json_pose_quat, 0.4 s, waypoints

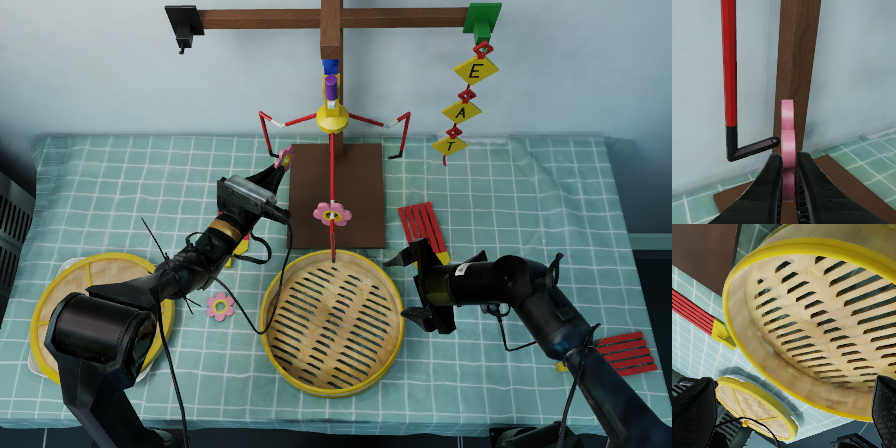R 239 -103 186, 21 58 -79, -84 -31 -45, 77. L 454 106 177, 85 -52 -8, -51 -86 7, 6. Camera 0 -10 949, 41 1 -91, 0 -100 -1
{"right": {"position": [0.239, -0.103, 0.186], "rotation": [0.321, -0.806, 0.493, 0.064], "gripper": 0.077}, "left": {"position": [0.454, 0.106, 0.177], "rotation": [0.203, 0.715, -0.174, 0.646], "gripper": 0.006}}

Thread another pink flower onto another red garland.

{"right": {"position": [0.239, -0.103, 0.185], "rotation": [0.324, -0.803, 0.496, 0.068], "gripper": 0.078}, "left": {"position": [0.460, 0.116, 0.180], "rotation": [0.165, 0.733, -0.181, 0.635], "gripper": 0.000}}
